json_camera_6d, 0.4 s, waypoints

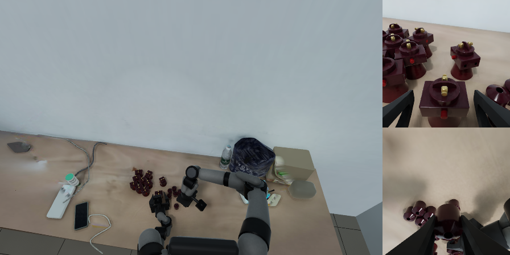R -22 405 1106, -1 67 74, -59 59 -55, 28. L -197 410 1238, -19 -58 79, 98 -15 14, 66. Camera 1240, 1 -67 -74
{"right": {"position": [-0.022, 0.405, 1.106], "rotation": [0.806, 0.443, -0.392, -0.591, 0.594, -0.545], "gripper": 0.028}, "left": {"position": [-0.197, 0.410, 1.238], "rotation": [-0.037, -0.804, -0.594, 0.980, -0.145, 0.135], "gripper": 0.066}}

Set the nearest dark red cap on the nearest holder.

{"right": {"position": [-0.023, 0.405, 1.105], "rotation": [0.808, 0.441, -0.390, -0.589, 0.597, -0.545], "gripper": 0.000}, "left": {"position": [-0.195, 0.413, 1.241], "rotation": [-0.032, -0.808, -0.589, 0.981, -0.137, 0.135], "gripper": 0.025}}
